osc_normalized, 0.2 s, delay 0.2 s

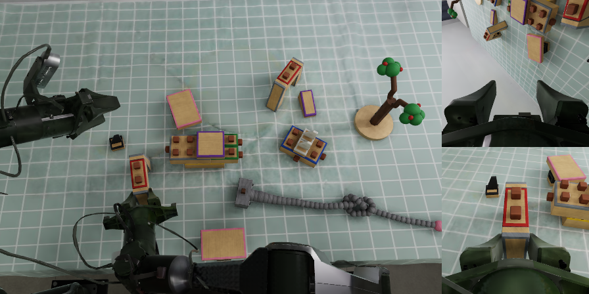R 211 151 77, 76 13 -64, 17 -99 0, 31. L 335 194 245, 47 -66 -59, -6 64 -77, 57. Camera 3 -12 856, 38 -1 -93, -3 -100 0

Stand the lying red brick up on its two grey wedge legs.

[0.000, -0.002, -0.001, 0.000, 0.000, 0.000, 1.00, 0.000, 0.000, 0.000, 0.000, 0.000, 0.000, -0.15]
